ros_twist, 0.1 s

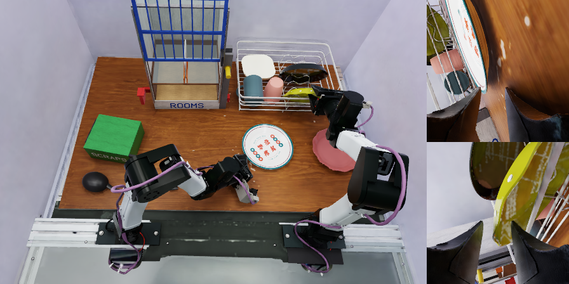R 473 -322 180, 96 0 -29, -29 0 -96, 35. L 265 -79 22, 51 -72 -47, -26 39 -88, 30. Camera -168 68 934, 49 -3 -87, 1 -100 5

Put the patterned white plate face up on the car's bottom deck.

right_twist: {linear: {x: 0.000, y: 0.000, z: 0.000}, angular: {x: 0.00, y: 0.00, z: 0.00}}
right_gripper: {position: 0.036}
left_twist: {linear: {x: 0.042, y: -0.058, z: 0.010}, angular: {x: 0.00, y: 0.00, z: 0.00}}
left_gripper: {position: 0.030}
